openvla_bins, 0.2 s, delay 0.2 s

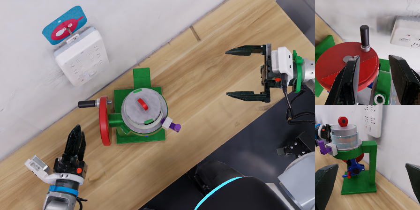R 153 -64 836, -100 0 5, 1 -98 22, 79. L -170 63 888, 13 -90 41, -2 -42 -91, 33. Camera 1050, 0 -21 -98

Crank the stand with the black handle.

128 128 128 128 128 128 255 127 130 126 128 128 128 108
